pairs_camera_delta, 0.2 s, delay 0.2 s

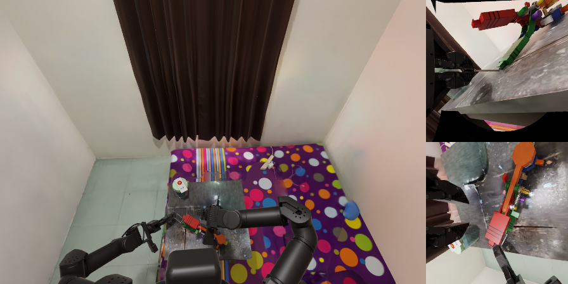R -59 381 1175, -25 23 94, -95 -22 -20, 38. L -237 440 1305, 72 -25 65, -59 26 76, 7. Camera 1335, 2 -65 -76

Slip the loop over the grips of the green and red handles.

R: position x=-1 y=+9 z=+4 rotation rx=-7.6 ry=-1.5 rz=+12.6 grip=+9 | L: position x=+0 y=+1 z=+0 rotation rx=-0.1 ry=+0.0 rz=+0.0 grip=-7
